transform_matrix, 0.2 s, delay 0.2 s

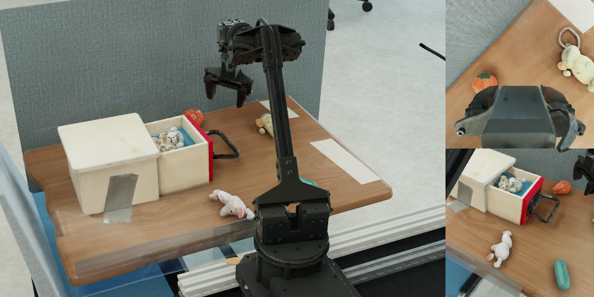R 483 -84 82, 22 0 -98, -62 -78 -14, 55. Camera -651 341 725, 79 -29 -53, -34 -94 1
matrix: 0.756 -0.616 0.221 0.483 -0.631 -0.776 -0.001 -0.084 0.172 -0.139 -0.975 0.082; gripper: 0.055

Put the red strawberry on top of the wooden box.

matrix: 0.721 -0.651 0.237 0.488 -0.667 -0.745 -0.014 -0.070 0.186 -0.148 -0.971 0.085; gripper: 0.056
